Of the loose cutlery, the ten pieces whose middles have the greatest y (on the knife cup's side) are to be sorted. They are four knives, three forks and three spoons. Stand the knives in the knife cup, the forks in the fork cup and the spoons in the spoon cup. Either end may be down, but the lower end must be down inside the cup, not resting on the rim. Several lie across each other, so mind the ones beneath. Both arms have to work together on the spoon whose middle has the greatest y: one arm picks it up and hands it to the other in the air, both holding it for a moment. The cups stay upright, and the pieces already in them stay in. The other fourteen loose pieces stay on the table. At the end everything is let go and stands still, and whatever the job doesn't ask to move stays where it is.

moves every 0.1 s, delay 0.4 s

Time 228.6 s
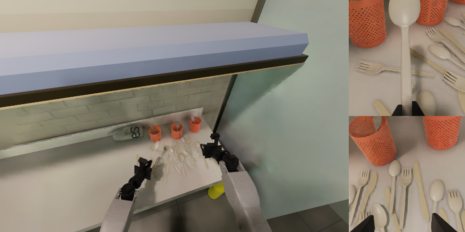C544 R546665354468551579595521525045e571654203 L466685337534533588593500464008e442649182 E500544

R485491499500497505500 L525490503507505492500
R487492500499497505500 L528492504506505491500
R483492499498496507500 L532493504507507490500
R485493500499497506500e505500505 L526494504505505492500
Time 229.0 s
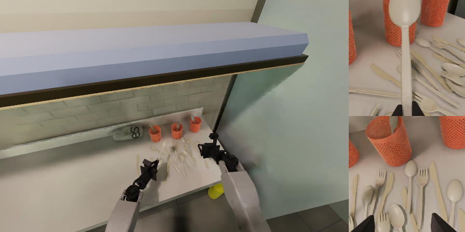C544 R541663353460549577591529529045e570654204 L477681336545520587589493455008e444650182 E500544

R485493500499497506500e507500505 L525495505504504494500
R483493498498495507500 L527497505504503494500
R483492499498495508500 L518495505503502496500
R482492499497495508500 L508496503
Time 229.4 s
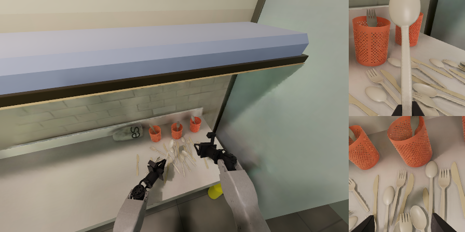C544 R534661352452547574587537532045e570654205 L489680336555507583583486446008e448651185 E500544

R483494499496495508500e506500509 L500496501
R483495499497495508500e511500509 L497496501
R487497500497495507500 L497496501
R490499500496496506500 L498497501
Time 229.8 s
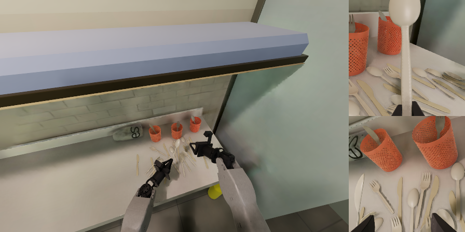C544 R528657351444544570582545537045e571654206 L498680337558501581580483443008e452652188 E500544

R493499500497497504500 L499498500
R492497501498497504500e515499508
R493498500497497505500e521499509
R496501500497496503500
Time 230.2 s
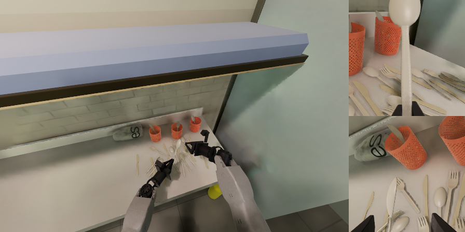C544 R520656349434540563572557540045e573654210 L499680337559501581580482442008e453652188 E500544

R500502503498498502500
R495500502498498503500
R494499500498498503500e518498507
R496499500e519498506
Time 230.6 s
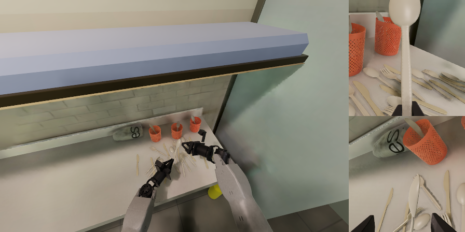C544 R515654348427537557565564541045e576654212 L499680337559501581580482442008e453652188 E500544

R503501502
R509501505
R502500503
hold
